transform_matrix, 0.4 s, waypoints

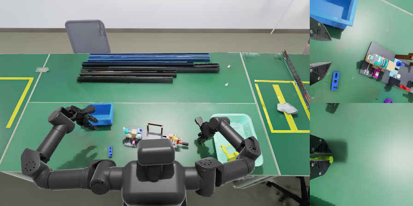R 358 -351 31, 3 0 -100, 36 -93 1, 13. L 390 401 235, 10 -41 -91, -97 -25 1, 44. Camera -161 -12 1384, 54 1 -84, 1 -100 -1
right matrix: 0.931 0.364 0.026 0.358 0.364 -0.931 0.001 -0.351 0.025 0.008 -1.000 0.031; gripper: 0.013
left matrix: 0.232 -0.968 0.100 0.390 -0.877 -0.253 -0.408 0.401 0.420 0.008 -0.907 0.235; gripper: 0.044

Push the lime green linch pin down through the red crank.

right matrix: 0.868 0.408 0.284 0.354 0.379 -0.913 0.152 -0.319 0.321 -0.024 -0.947 0.083; gripper: 0.000
left matrix: 0.233 -0.967 0.099 0.390 -0.878 -0.253 -0.407 0.401 0.419 0.008 -0.908 0.235; gripper: 0.045
